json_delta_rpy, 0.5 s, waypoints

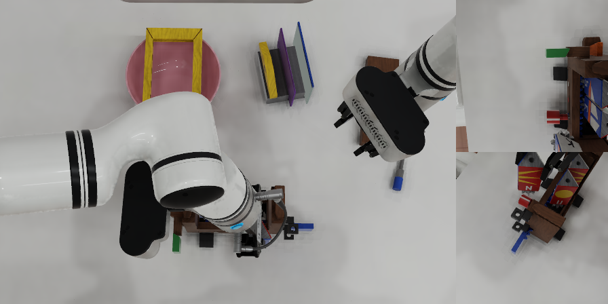R 405 -162 179, -5 25 -97, 83 55 10, 39. L 279 -32 167, -4 -22 -97, 100 -4 -3, 28. Camera 165 5 950, 27 0 -96, 0 -100 0

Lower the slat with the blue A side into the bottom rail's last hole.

{"right": {"position": {"x": 0.0, "y": 0.1, "z": 0.0}, "rotation": {"roll": 0.0, "pitch": 0.1, "yaw": 0.1}}, "left": {"position": {"x": 2.5, "y": -0.9, "z": -10.7}, "rotation": {"roll": -2.0, "pitch": -1.6, "yaw": -0.5}, "grip": 0.00}}
